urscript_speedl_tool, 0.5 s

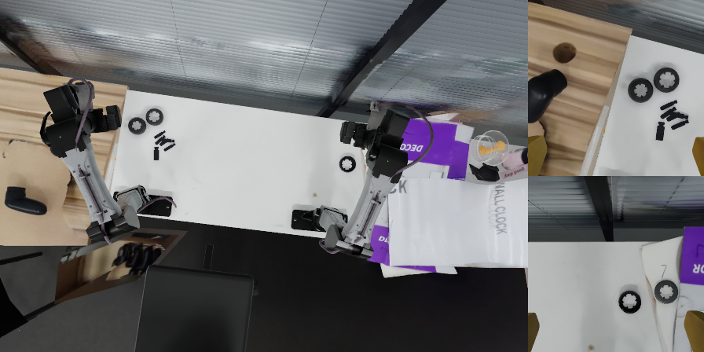R 373 1081 232, 6 88 47, 99 0 -11, 94. L -392 1109 267, -6 91 40, 99 1 14, 94. Camera 1390, 8 99 9, 100 -8 0

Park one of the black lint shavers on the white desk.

speedl(in_tool([0.000, 0.000, 0.000, 0.00, 0.00, 0.00]), a=5) # right
rq_move(0) # right
speedl(in_tool([-0.060, -0.088, 0.019, 0.10, -0.12, -0.28]), a=5) # left
rq_move(0) # left
